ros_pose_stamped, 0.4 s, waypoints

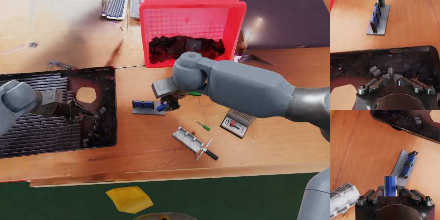R 539 -21 120, 13 23 -96, 92 33 20, 26. L 536 265 59, 13 -50 -85, -99 -5 -13, 12. Camera 155 0 901, 43 -3 -90, -5 -100 1
right_pose: {position: {x: 0.5390, y: -0.0213, z: 0.1197}, orientation: {x: -0.564, y: -0.815, z: -0.133, w: 0.011}}
right_gripper: {position: 0.0261}
left_pose: {position: {x: 0.5357, y: 0.2655, z: 0.0592}, orientation: {x: 0.686, y: -0.675, z: 0.233, w: 0.138}}
left_gripper: {position: 0.0124}

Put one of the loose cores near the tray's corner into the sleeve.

right_pose: {position: {x: 0.5389, y: -0.0213, z: 0.1197}, orientation: {x: -0.564, y: -0.815, z: -0.133, w: 0.011}}
right_gripper: {position: 0.0000}
left_pose: {position: {x: 0.5156, y: 0.1460, z: 0.0949}, orientation: {x: 0.675, y: -0.619, z: 0.400, w: -0.023}}
left_gripper: {position: 0.0000}
